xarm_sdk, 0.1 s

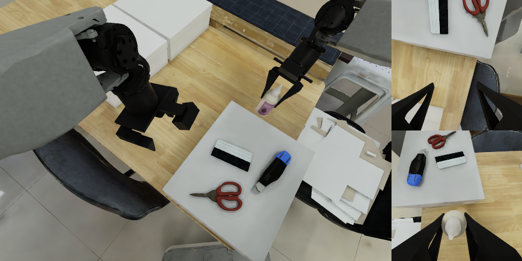R 561 -87 143, -44 44 -78, 72 70 -1, 39. L 471 200 169, -15 -26 -95, -87 48 0, 88. Camera 277 169 578, 42 -10 -90, -8 -99 8
right.set_servo_cartesian([560.5, -86.9, 142.6, -179.3, -38.7, 133.8])
right.set_gripper_position(370)
left.set_servo_cartesian([471.1, 199.8, 169.4, 179.9, -17.6, -118.9])
left.set_gripper_position(827)

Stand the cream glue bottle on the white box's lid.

right.set_servo_cartesian([558.6, -74.0, 192.4, -179.8, -38.3, 128.0])
right.set_gripper_position(0)
left.set_gripper_position(834)
